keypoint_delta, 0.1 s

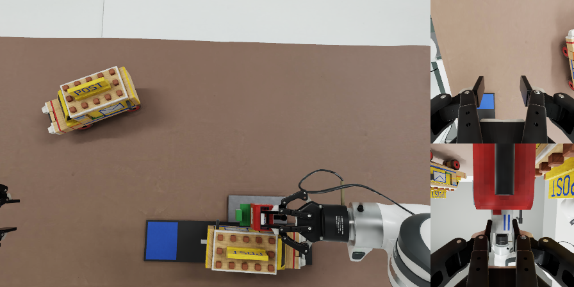R 129 631 -71, -95 31 3, -3 1 -100, 26. L -400 587 -57, 0 100 0, 2 0 100, 52. Camera 878, 2 99 15, 100 -2 0

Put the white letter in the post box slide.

R505508498499500475500500528 L500500500500500496500500505
